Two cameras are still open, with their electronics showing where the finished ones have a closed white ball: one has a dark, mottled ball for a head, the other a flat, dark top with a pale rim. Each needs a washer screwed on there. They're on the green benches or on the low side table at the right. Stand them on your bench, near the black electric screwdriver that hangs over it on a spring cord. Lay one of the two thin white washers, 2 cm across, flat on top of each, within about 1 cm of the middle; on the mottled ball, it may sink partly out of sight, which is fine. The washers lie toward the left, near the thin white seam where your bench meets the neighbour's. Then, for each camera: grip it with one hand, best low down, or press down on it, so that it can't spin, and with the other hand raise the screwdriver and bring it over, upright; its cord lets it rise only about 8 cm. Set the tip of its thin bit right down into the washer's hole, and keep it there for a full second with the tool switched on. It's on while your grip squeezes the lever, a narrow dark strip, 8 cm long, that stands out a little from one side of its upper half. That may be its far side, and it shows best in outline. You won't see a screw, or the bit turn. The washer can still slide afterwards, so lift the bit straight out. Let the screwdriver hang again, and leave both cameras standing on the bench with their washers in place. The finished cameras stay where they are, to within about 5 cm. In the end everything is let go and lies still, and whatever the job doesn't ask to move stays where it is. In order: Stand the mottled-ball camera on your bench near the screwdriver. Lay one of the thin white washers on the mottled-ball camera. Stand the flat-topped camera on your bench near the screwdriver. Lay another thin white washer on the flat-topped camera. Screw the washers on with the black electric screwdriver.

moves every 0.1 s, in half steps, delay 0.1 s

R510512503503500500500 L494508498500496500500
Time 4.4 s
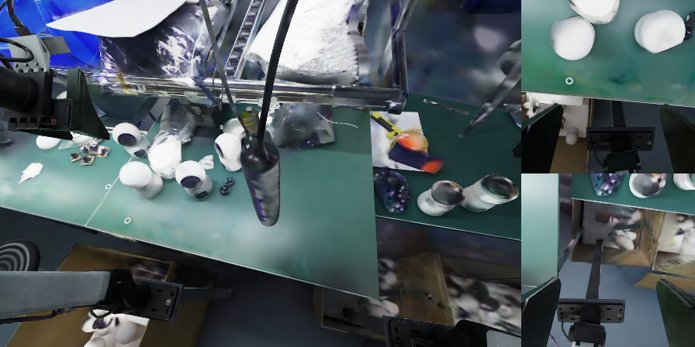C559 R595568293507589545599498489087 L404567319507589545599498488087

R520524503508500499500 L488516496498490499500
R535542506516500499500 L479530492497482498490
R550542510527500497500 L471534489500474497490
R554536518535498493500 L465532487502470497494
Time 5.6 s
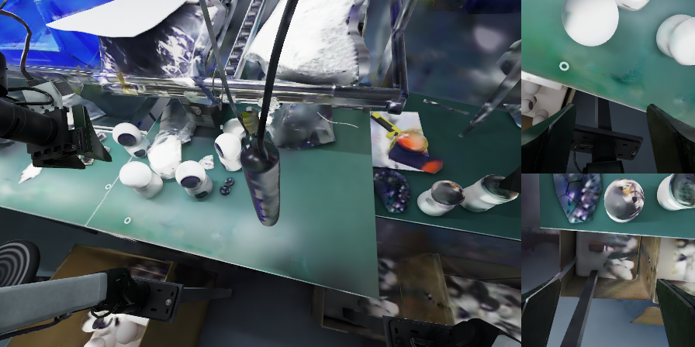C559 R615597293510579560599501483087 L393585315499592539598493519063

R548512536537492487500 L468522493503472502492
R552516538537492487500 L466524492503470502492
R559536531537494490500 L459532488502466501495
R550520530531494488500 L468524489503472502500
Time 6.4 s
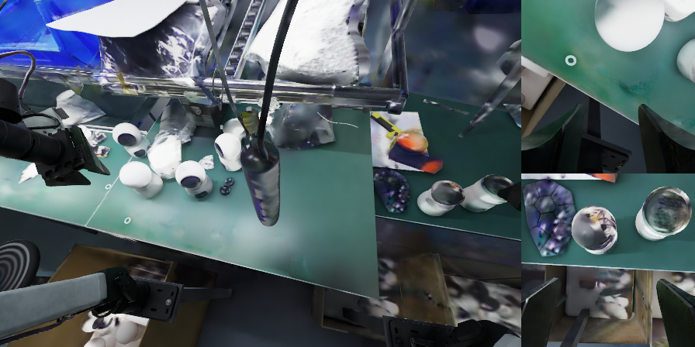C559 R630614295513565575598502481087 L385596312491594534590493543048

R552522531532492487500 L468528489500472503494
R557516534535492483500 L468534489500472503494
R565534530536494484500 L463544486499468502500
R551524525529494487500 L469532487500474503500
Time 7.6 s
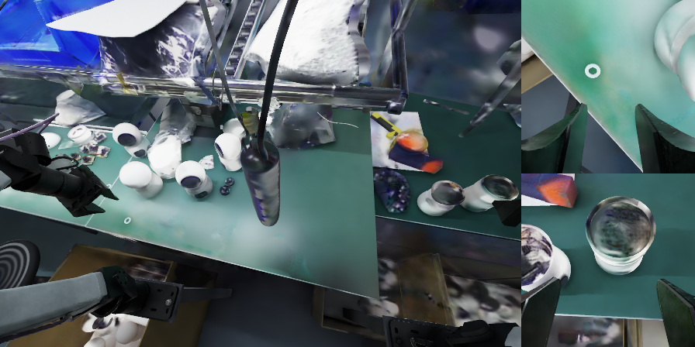C559 R650639299517541590598503480087 L375622304483596524568493573043

R519484514516496492500 L482536497499488504500
R516484512513496492500 L485536497498490503500
R513488509511496496500 L486532495499490502500
R513490509510496497500 L488528493499490502500
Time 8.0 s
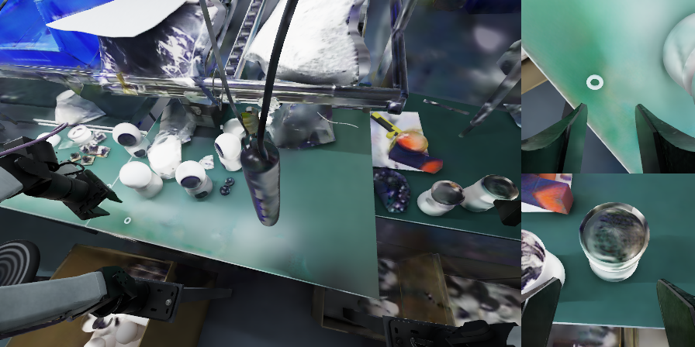C559 R652639300518537591598502481087 L373627305482595524565493575043

R511490508510496497500 L490524493499492502500
R511488508510496497500 L492524494498494503500
R511484508508498496500 L492524494496494502500
R511484508508498496500 L493524492496494502500
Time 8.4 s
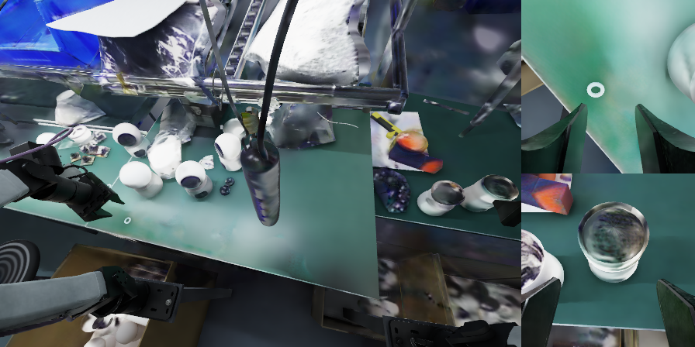C559 R652640300517536592598502481087 L373630305481595525564493576043

R510486507507498498500 L493518492496494502500
R508486509507496498500 L494512491496494502500
R508488506507498498500 L494508491496494502500
R508490506 L496508492497496500500
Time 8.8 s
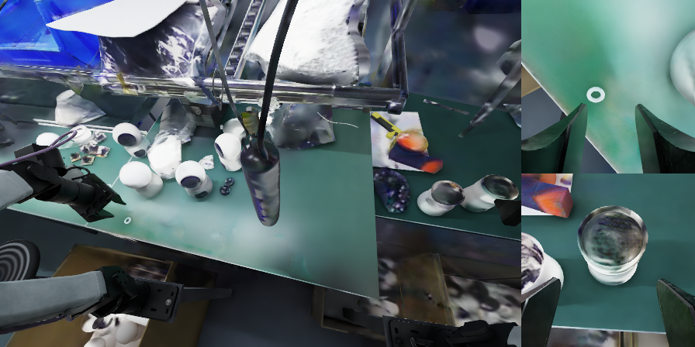C559 R653639301517534593598502481087 L372632305481595525564493577043

R505492504 L496508489496496499500
R503496502 L497508490496496499500
L498508489496496499500
L499506492
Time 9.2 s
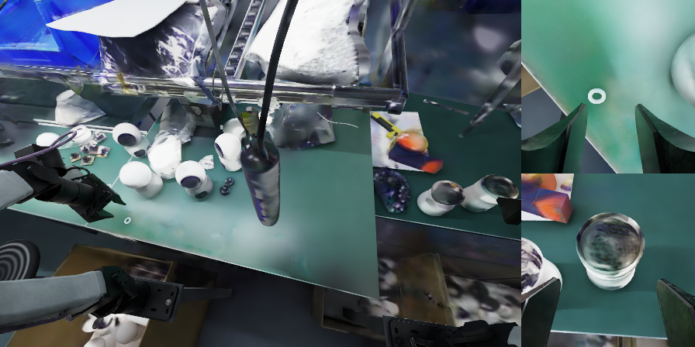C559 R654638301517532593598501482087 L372632305480595524563493577043

L499502494
hold
hold
hold
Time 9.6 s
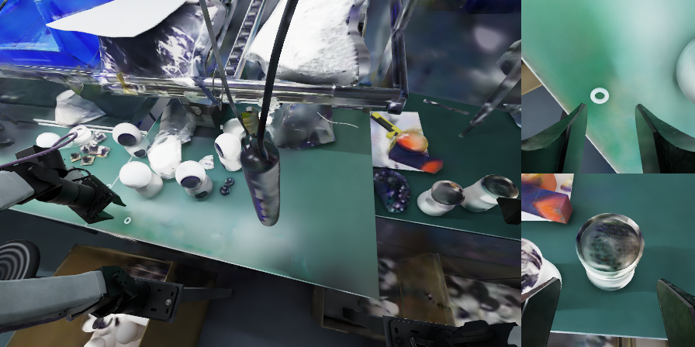C559 R654638301517532593598501482087 L372633304480595523562494578043

R500514503497498500500
R502524504
R504552511497494500500
R505572514497492500500
R503560512498492496500
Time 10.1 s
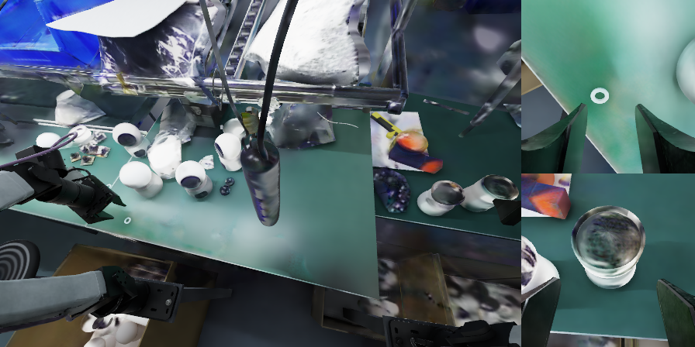C559 R655643302516533593598504482087 L372633304480595523562494578043

R502554521499492494500 L499512494496498499500
R506548532500490490500 L497526490492496497500
R511546545501492488500 L501540486488496493500
R502546551500492493500 L505544484484498491500
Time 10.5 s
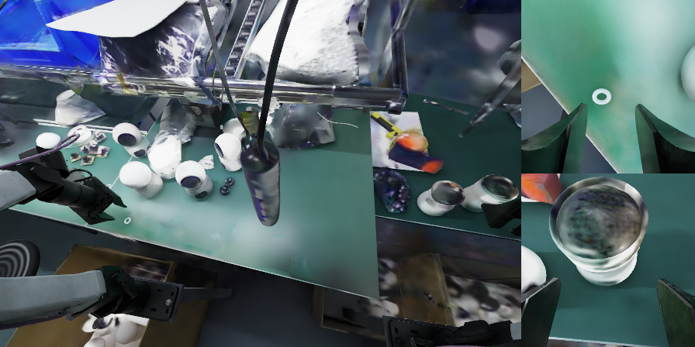C559 R657656305513535593599505484087 L372636303482597519561496579043

R495526541500494493500 L506532489489500494500
R500518537500498493500 L503524492494500495500
R503516532499502494500 L504518495495500496500
R505520534 L504520495495500496500
